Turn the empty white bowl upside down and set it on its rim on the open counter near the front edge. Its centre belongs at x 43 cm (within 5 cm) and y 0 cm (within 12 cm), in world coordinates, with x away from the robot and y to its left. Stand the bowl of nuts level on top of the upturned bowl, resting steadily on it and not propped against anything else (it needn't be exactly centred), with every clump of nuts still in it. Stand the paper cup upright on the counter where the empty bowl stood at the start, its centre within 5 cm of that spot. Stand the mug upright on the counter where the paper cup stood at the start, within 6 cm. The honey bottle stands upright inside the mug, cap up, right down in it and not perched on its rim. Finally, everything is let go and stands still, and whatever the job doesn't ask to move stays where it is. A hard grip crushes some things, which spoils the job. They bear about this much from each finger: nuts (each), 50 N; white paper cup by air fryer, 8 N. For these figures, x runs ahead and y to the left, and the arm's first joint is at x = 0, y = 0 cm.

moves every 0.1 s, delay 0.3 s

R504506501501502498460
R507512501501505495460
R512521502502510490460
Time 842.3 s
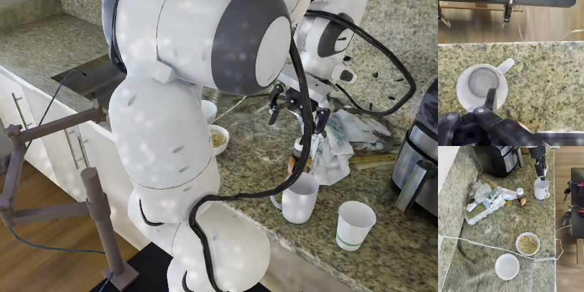C539 R541645436471595488427486567089e494542352

R516527501503514486460
R518532500503517483466
R516531498503517483476
R511523496502514486487
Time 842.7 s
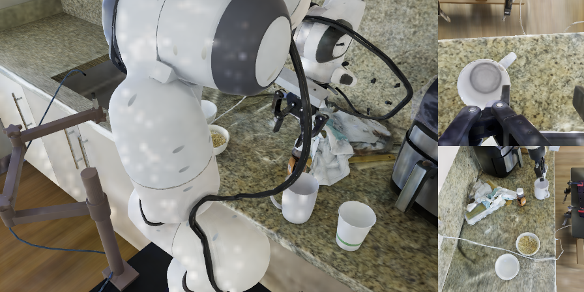C539 R543649437475596491430488571060e494542352

R508518495502512488500
R508514496503511489500
R507512496503510489500
R506509495502509490500
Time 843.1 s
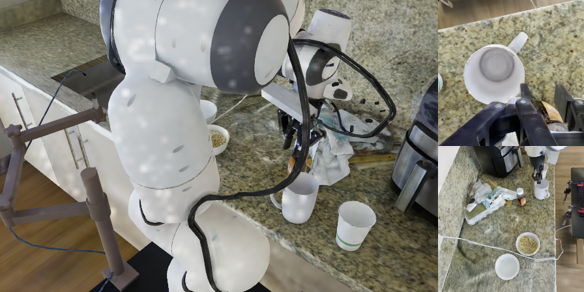C539 R547659438487599496440496580031e493542352

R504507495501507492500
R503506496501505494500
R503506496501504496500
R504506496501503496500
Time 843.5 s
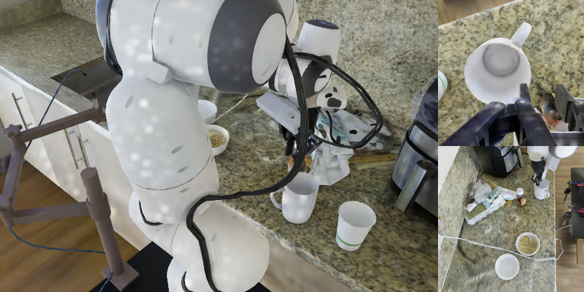C539 R549664438495600498447499585031e492542352

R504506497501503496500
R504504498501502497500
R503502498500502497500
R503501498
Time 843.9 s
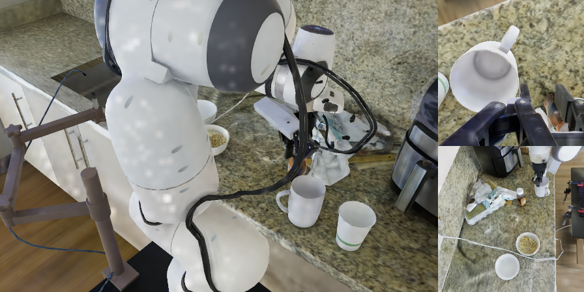C539 R549666438498600499450499587031e492542352

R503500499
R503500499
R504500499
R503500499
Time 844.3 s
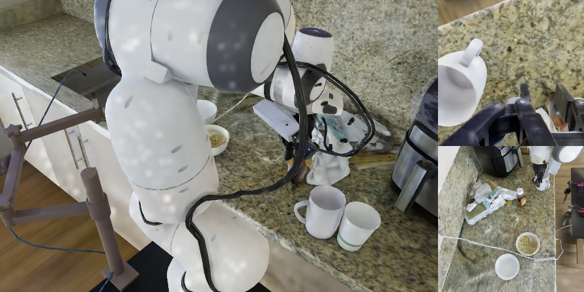C539 R549667438499600499451500587031e492542352

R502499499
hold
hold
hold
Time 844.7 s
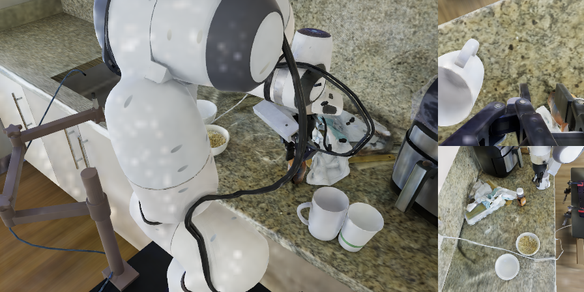C539 R550667437500600499451501587031e492542352

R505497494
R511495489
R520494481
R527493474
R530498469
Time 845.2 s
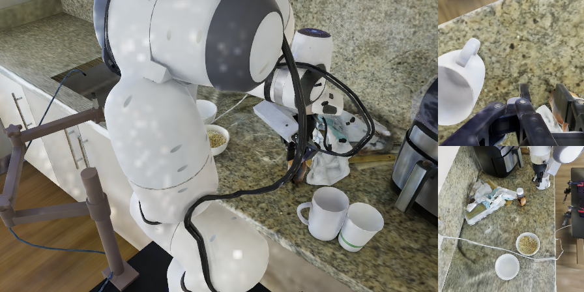C539 R551667437501600499452501588031e491542352

R531502467
R527513471
R523522475501497501500
R515533485501497501500
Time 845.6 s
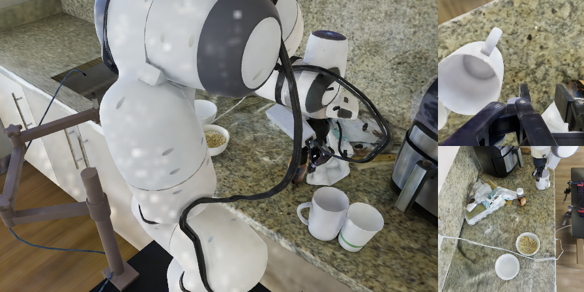C539 R557666432502600500453501588031e491542351

R509541492500497501500
R505540497499497502500
R503536500499497502500
R504527501
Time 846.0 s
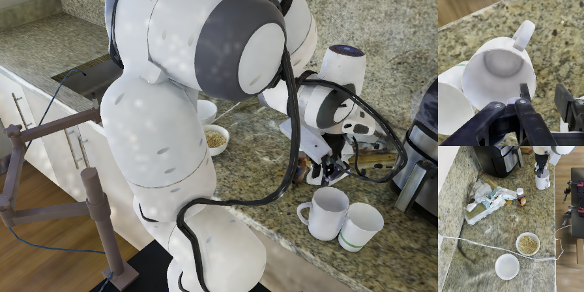C539 R565671423502600500453501589031e494543351

R504520501
R504512500
R504507500
R504504499
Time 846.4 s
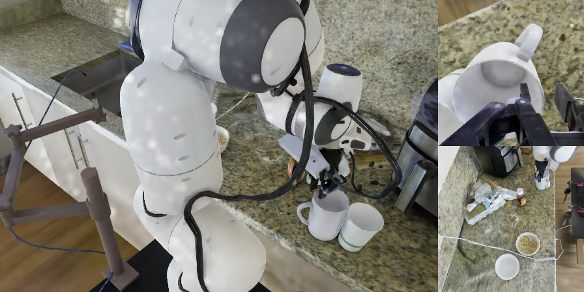C539 R565681423501600500453501588031e499543356

R504503499
R504503499500498501469
R504503499500498501469
R504503500500499501473
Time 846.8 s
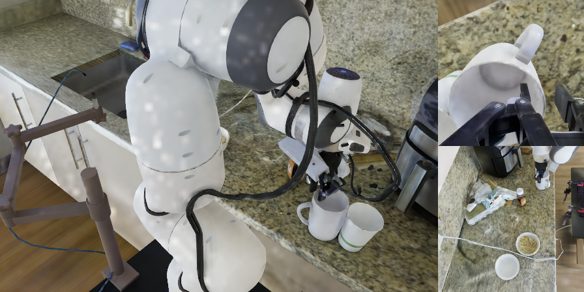C539 R565683423501600500453501588031e500543358

R503503501500499500484
R501502502500499500494
R500502502500500501495
R500502502500500501495
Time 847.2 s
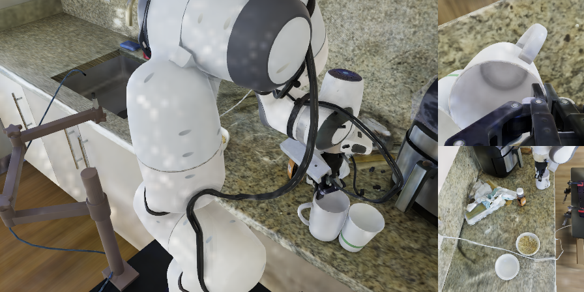C539 R566683422501600500452501588006e501543358

R500502502500500501495
R499502502
R498502502
R498502502
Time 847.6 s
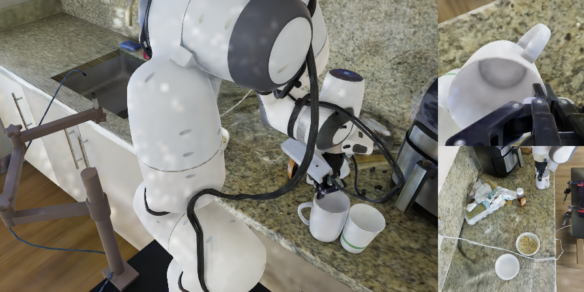C539 R566683422501600500451501587006e501543358

R498502501
R494500503
R489498506
R485497508
R482495510
R477492512
R472489514
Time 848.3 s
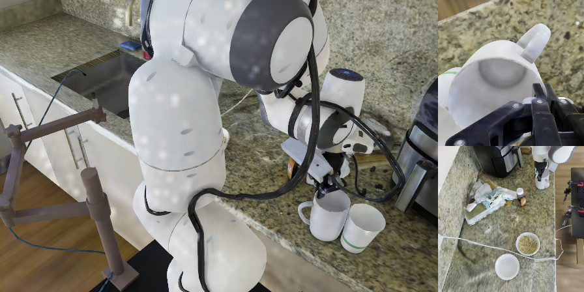C539 R566683423501600500451501587006e501543358

R465483519500501500495
R459478523500499500495
R457472525500497500495
R458467526500496500495
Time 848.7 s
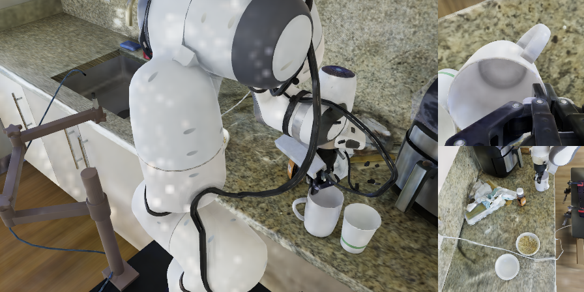C539 R562683427501600500449501586006e501543359

R461463526500496500495
R463461527501496499495
R464461527501496499495
R464462528500496499495
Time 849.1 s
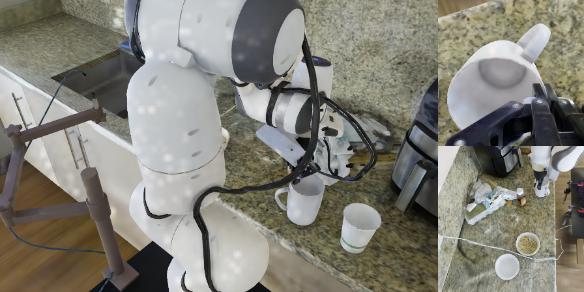C539 R551681436500600499444501583006e498543359

R465463528
R466464530500499500495
R468465532500500500495
R469467533500500500495
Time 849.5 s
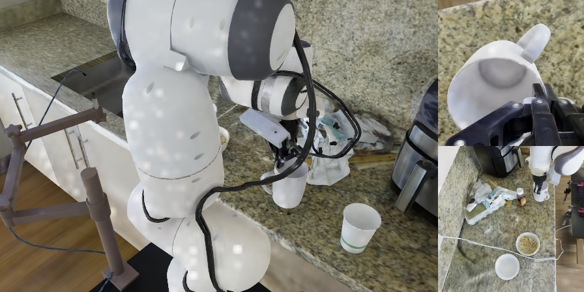C539 R542675444500600500439500579006e495543358

R473469536500500499495
R475472539500500500495
R481476543499498500495
R486480546499496500495
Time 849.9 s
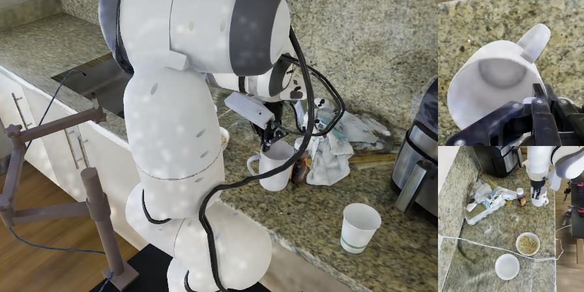C539 R532668455500600500435500576006e494543359

R490482548498495500495
R496488549498492499495
R500492550498489498495
R502495550498487498495
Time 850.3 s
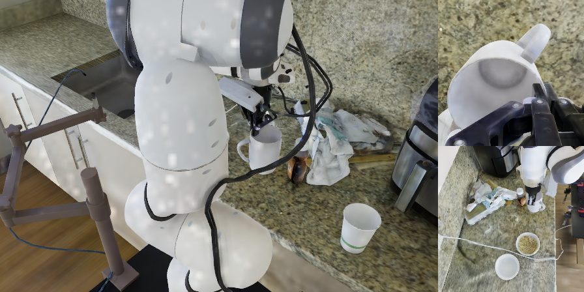C539 R525664467499600502432498573006e496544365

R504500548498485499495
R506504548498483499495
R507506547499482499495
R508510545499482498495
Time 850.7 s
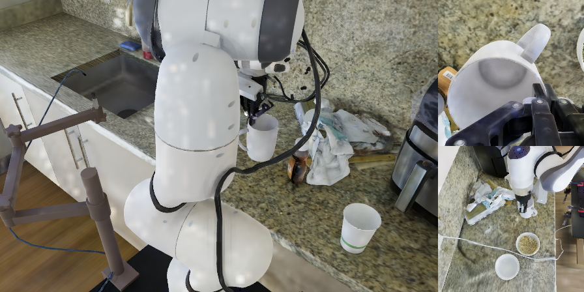C539 R524666481500600501424499565006e501548376

R507511541499483498495
R507509536500485498495
R506504531500487499495
R505500525501491499495
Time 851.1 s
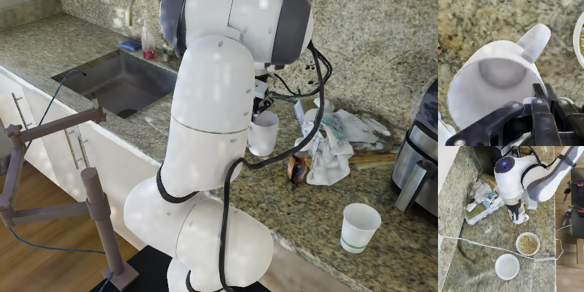C539 R526673494499600500414499551006e507554388

R504497519501493498495
R503494515501495498495
R502492512501496498495
R502493510501497498495
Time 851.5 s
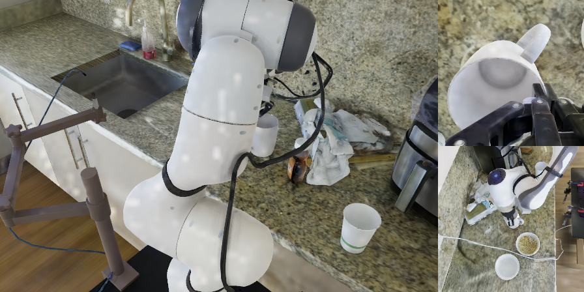C539 R528681501499600499408499540006e511560396

R502493507
R502496505
R501499504
R501502503
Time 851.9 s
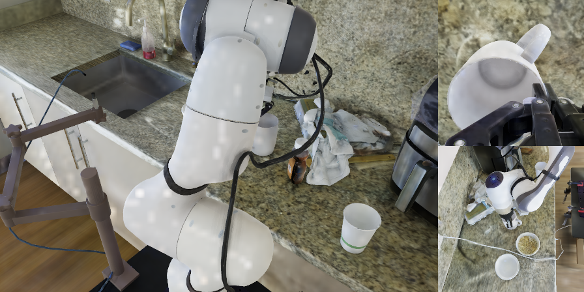C539 R528683504499600499407500536006e512562399

R501502502
R501502502
R501502502
R501502502
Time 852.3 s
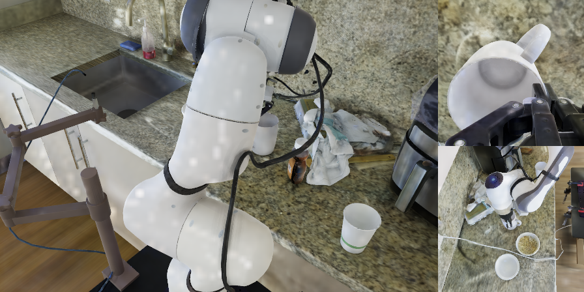C539 R528683504500600500407500536006e512563399

R501502502
R501502502
R501502502
R501502502
R501502502
R501502502501500499525
R501502502501500499525
R501501502501500499523
R502496503501500499513
R502490503
R502489502
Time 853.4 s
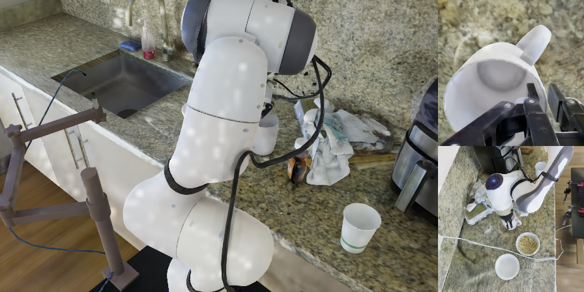C539 R528685504499600499407500536023e513563400

R501491500
R500493497
R499495496
R499497495
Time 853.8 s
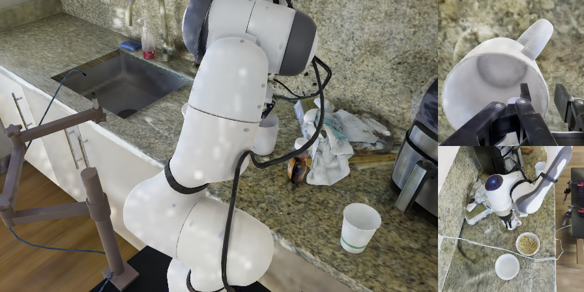C539 R528685505500600500406500535031e513564400

R499499495
R499500494
R500490494
R500478495
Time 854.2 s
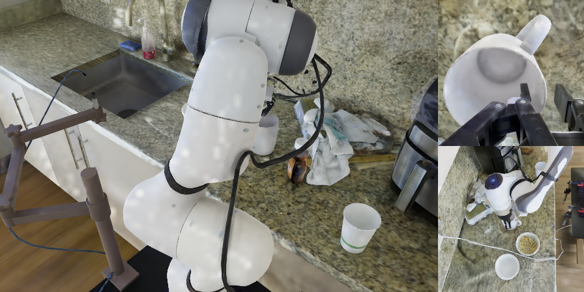C539 R528683506500600501406500535031e513564400

R492464497502499497510
R484455499505498494510
R472458499509496490507
R464465497512495486500
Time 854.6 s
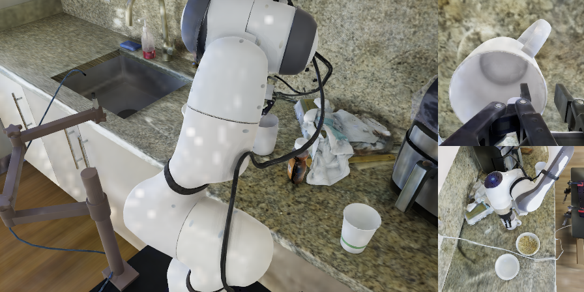C539 R529680505501600500407500536032e512562398

R457474498516494485500
R453481498517493485500
R452488498518493487500
R453492498519492488500
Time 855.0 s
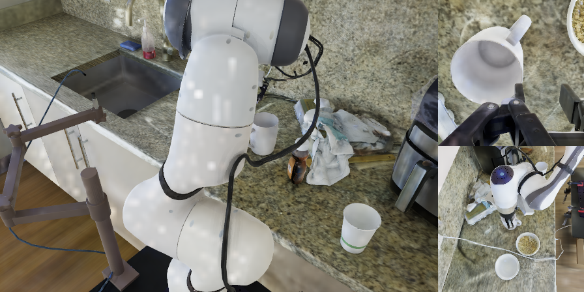C539 R522668506511599509406507533041e506556392

R454497500518492491500
R454500501518492493500
R453504504516491495500
R452506506515491496500
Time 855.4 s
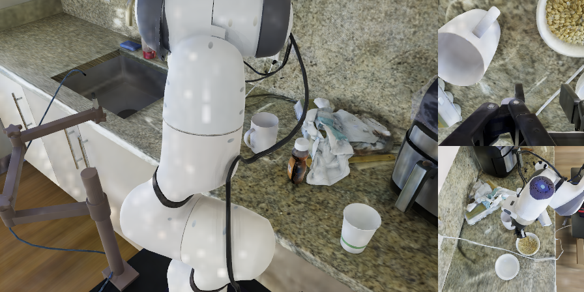C539 R507664506525593527405517527041e499551385

R452508507514491497500
R451510511513490498500
R451513514513489499500
R451517517512489499500
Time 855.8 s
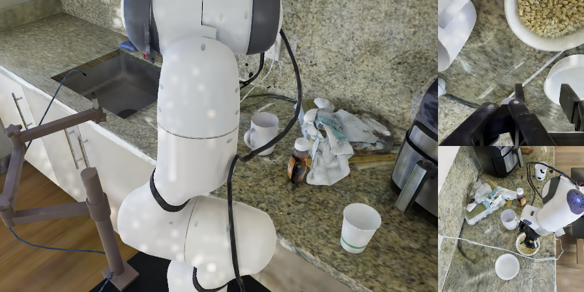C539 R494665507529585544405521522041e495550383

R453523522511488499500
R455527528511488500500
R458528531510488500500
R468525527507491501500
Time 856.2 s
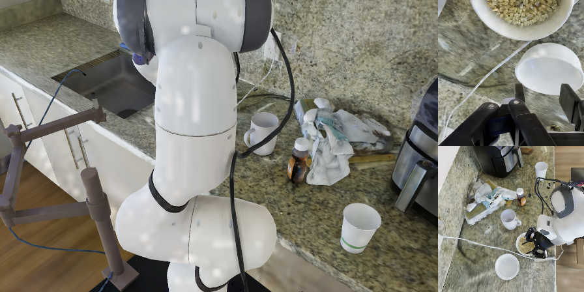C539 R481667508528576558404524516041e492551385

R474525527505492500500
R480522526505493500500
R482521525505494500500
R484520523504495500500
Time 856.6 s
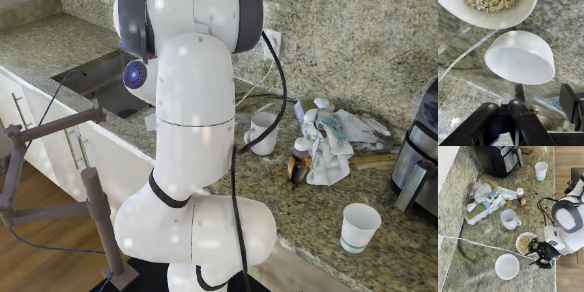C539 R471673513523569568403524508041e490554392

R485518519503496500500
R487517517502497500500
R489516516
R490515515
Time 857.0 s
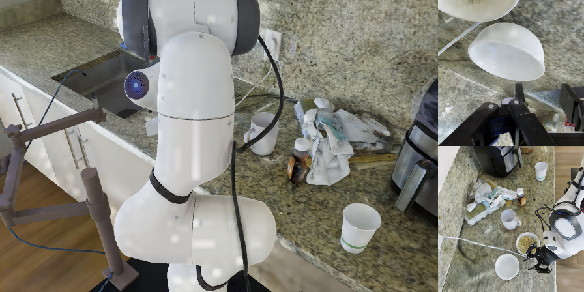C539 R468676518519565573403524504041e490558397

R490515515500498499500
R490516515
R491515513
R491513510
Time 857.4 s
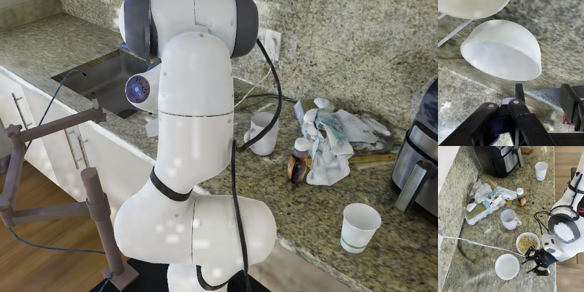C539 R467678520519564574403524504041e490559399

R492511508
R492510507
R492509506
R492509506
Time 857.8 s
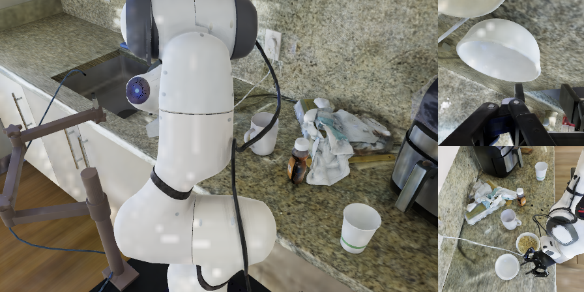C539 R467680522519564575403524504041e490561401

R493509505
R496507504
R500504503
R502500502
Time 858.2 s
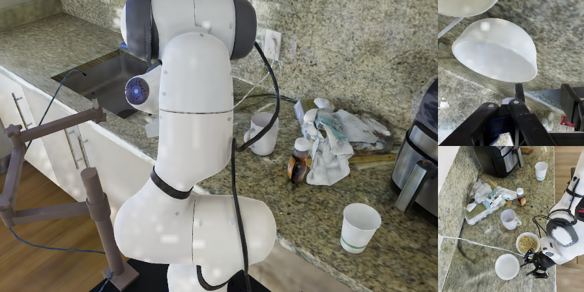C539 R465681523518564575403524503041e489562402

R502498501
R501498499
R500498498
R500499498
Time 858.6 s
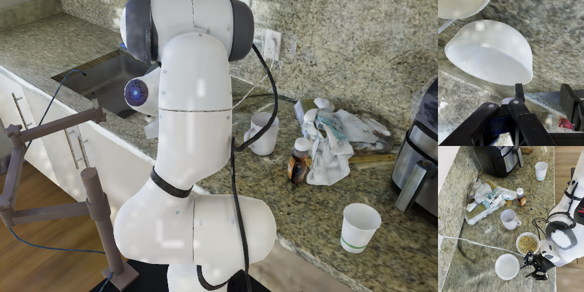C539 R465683524518564575403524502041e489564404

R500499498
R500499498
R500499498
R500499498
R500499498
R500499498
R500499498
R500499498
R500499498
R500499498
R501499498
R501499498
R501499498
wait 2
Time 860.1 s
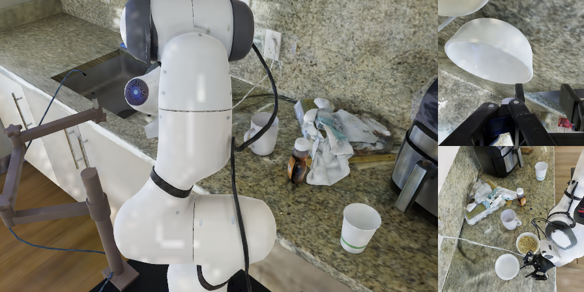C539 R465682525518564575403524502041e489563404

hold
hold
hold
R502506507
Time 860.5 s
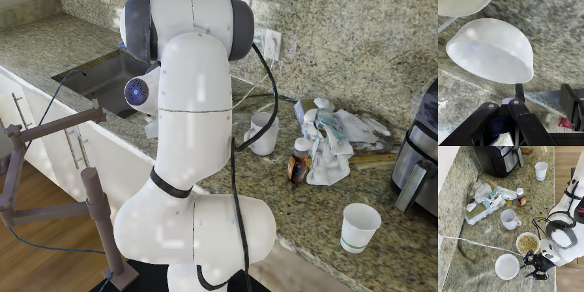C539 R465682524518564575403525502041e489563404

R504511513
R506518524
R506525534
R506532542
R505537545
R504536541
R502533537
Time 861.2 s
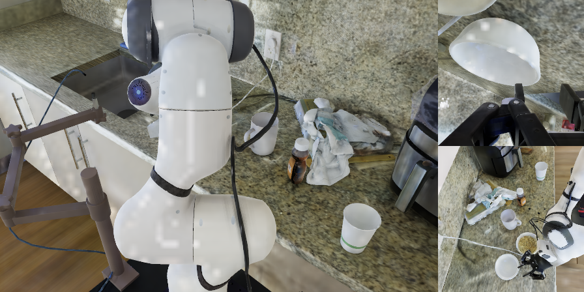C539 R467684527519564575403525503041e489566406

R500526530
R499520526
R498514520
R498510515
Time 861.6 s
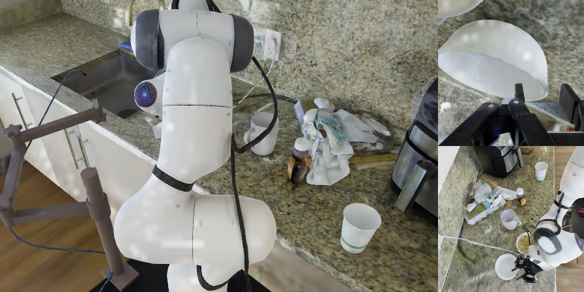C539 R469692536520564574403526503041e490573413

R498509512
R499508510
R499508509501498501460
R499508509501498501460
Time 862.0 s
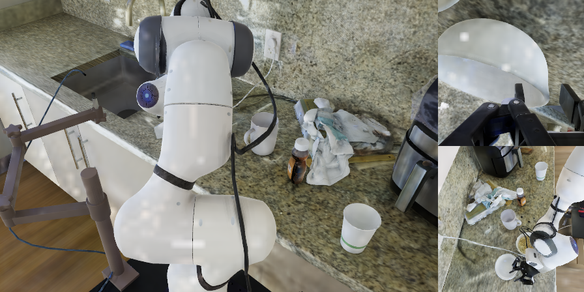C539 R469694539519564574403525503041e490577416

R499508507500499502463
R499506505500500502474
R497503503501500502484
R498501501501501501492
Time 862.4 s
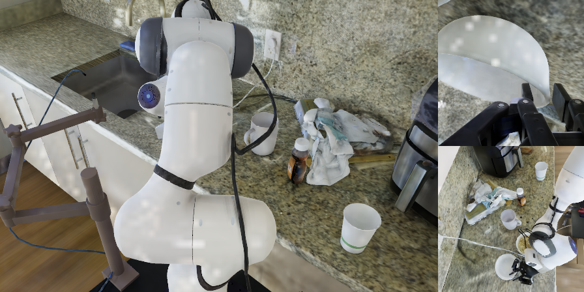C539 R469695540518564575403526501022e490578417

R498501499500501501492
R499501499500501501492
R499501498
R499501498
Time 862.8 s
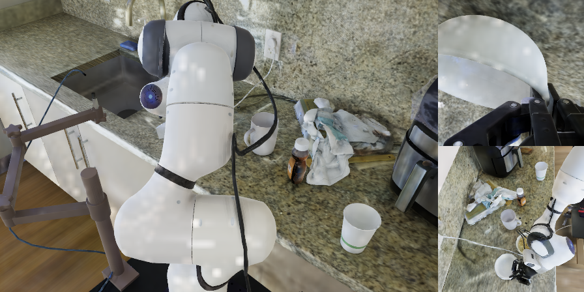C539 R469696542517564575403525501009e491580418

R499502498
R499502498
R497492500
R495483502
